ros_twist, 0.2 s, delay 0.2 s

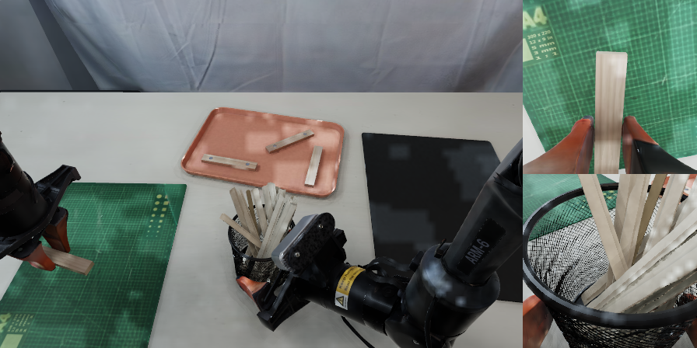R 253 -17 36, 57 69 -45, 77 -64 -1, 87. L 227 259 95, 0 -1 -100, 95 -31 0, 17. Camera -12 -14 483, 70 1 -72, 0 -100 -1

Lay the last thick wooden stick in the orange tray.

right_twist: {linear: {x: 0.000, y: 0.000, z: 0.000}, angular: {x: 0.00, y: 0.00, z: 0.00}}
right_gripper: {position: 0.078}
left_twist: {linear: {x: 0.002, y: 0.002, z: 0.002}, angular: {x: 0.00, y: 0.00, z: 0.00}}
left_gripper: {position: 0.000}
